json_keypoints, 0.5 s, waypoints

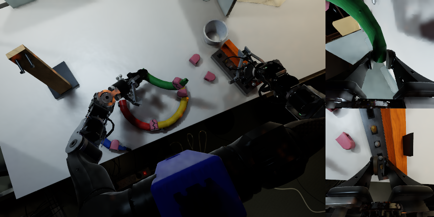R 228 -380 63, 36 2 -93, 6 -100 0, 12. L 369 -27 79, 31 -85 -43, 14 48 -86, 30. Camera 93 12 919, 14 -6 -99, -41 -91 0
{"right": {"points": [185.0, -382.1, 175.2, 226.7, -364.1, 63.0, 228.6, -395.8, 63.1]}, "left": {"points": [332.3, 74.9, 130.2, 372.8, -15.1, 57.5, 365.7, -39.2, 100.6]}}

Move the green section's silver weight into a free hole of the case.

{"right": {"points": [186.3, -382.7, 170.6, 229.5, -369.9, 58.9, 230.8, -389.8, 58.9]}, "left": {"points": [332.2, 74.9, 130.2, 370.5, -22.3, 70.2, 367.6, -32.0, 87.5]}}
